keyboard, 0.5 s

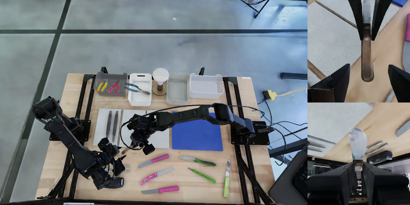R -105 937 198, -58 70 -41, 57 -1 -82, 14. L -159 920 162, 58 70 41, 58 0 -82, 44. Camera 1024, 0 90 43, 100 0 0

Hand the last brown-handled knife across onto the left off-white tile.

R> x14 L> d13 f17 w10 q1 l1
